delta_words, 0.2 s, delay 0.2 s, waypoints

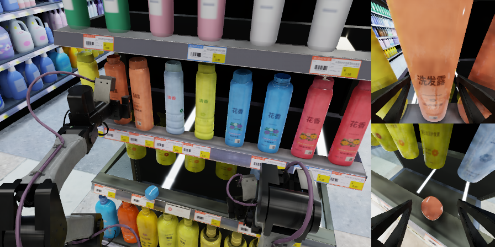R 192 715 616, -15 55 82, 98 0 18, 83. L -216 396 767, 32 3 95, 95 -1 -32, 85. Camera 765, 0 55 84, 100 0 0

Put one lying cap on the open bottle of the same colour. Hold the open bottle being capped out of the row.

R left 5 down 17 away 4 tipaway 1 ccw 2 close 1 L up 3 away 8 tipaway 1 ccw 1 tipleft 1 close 1
